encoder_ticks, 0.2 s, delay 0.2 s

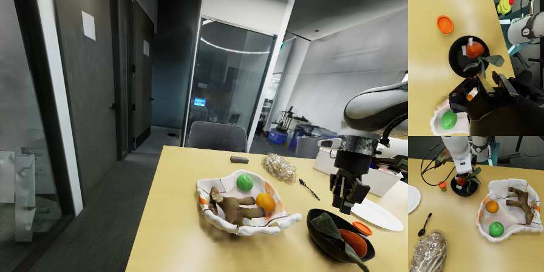R joints -16 -9 15 -133 7 106 -68, 399 20 162, -31 9 -95, -84 43 32, 34. Camera 106 520 441, 93 -14 -33, -9 -98 16
1871,1943,2219,536,2129,3258,1278,34

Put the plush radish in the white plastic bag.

1873,1928,2219,517,2132,3278,1254,35
